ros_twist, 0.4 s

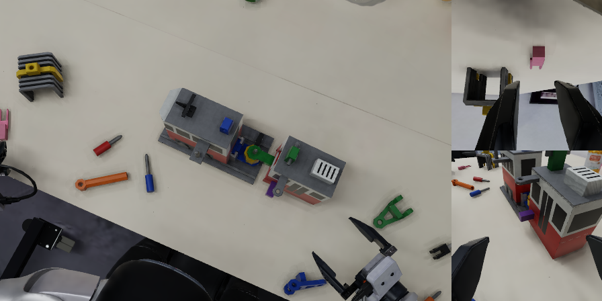R 234 -185 114, 41 89 -19, 91 -41 2, 82. L 151 452 51, 62 34 -71, -47 88 0, 30. Camera 105 -42 946, 23 10 -97, 40 -92 0

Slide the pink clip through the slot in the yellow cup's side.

right_twist: {linear: {x: 0.000, y: 0.000, z: 0.000}, angular: {x: 0.00, y: 0.00, z: 0.00}}
right_gripper: {position: 0.082}
left_twist: {linear: {x: 0.000, y: 0.001, z: 0.001}, angular: {x: 0.00, y: 0.00, z: 0.00}}
left_gripper: {position: 0.030}
